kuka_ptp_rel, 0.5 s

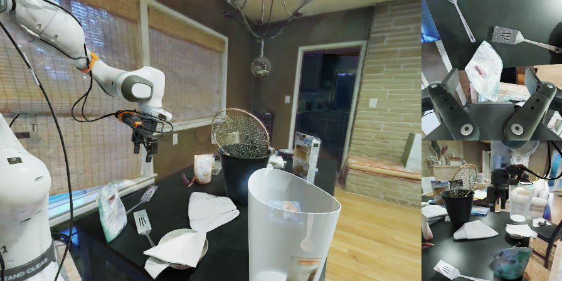R joints 8 -22 6 -143 14 117 5, 377 141 299, -11 17 -98, 4 -98 -17, 89. Camera 9 -604 547, 70 68 -21, 70 -71 2

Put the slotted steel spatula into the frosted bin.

PTP_REL {A1 1.59, A2 13.45, A3 2.66, A4 11.31, A5 -3.33, A6 -2.11, A7 2.31}
